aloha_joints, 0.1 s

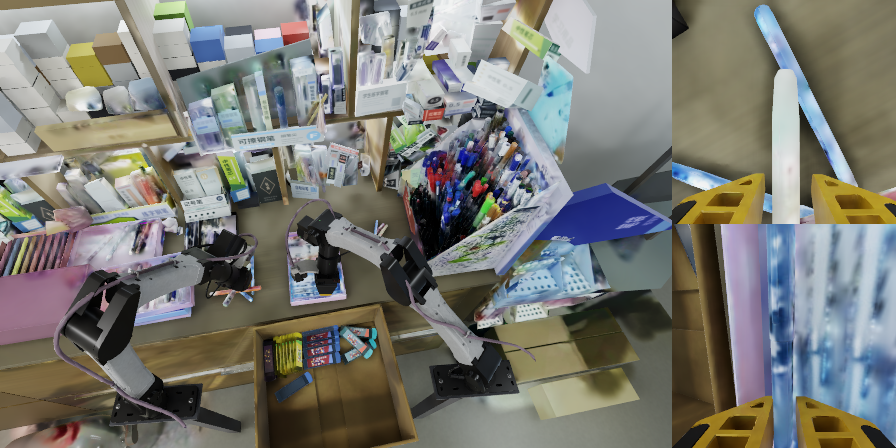R joints 46 149 130 -83 -24 -48, 265 -30 24, -43 16 -89, 90 6 -42, 9. L joints -32 103 59 -29 -2 -8, 317 214 32, 28 -12 -95, -40 -92 0, 23. Camera -144 -43 997, 55 -3 -83, -7 -100 -1
[-0.554, 1.795, 1.023, -0.501, -0.037, -0.138, 0.25, 0.799, 2.593, 2.266, -1.450, -0.421, -0.840, 0.10]

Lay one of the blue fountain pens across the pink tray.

[-0.553, 1.795, 1.025, -0.506, -0.036, -0.137, 0.23, 0.799, 2.586, 2.262, -1.443, -0.420, -0.840, 0.04]
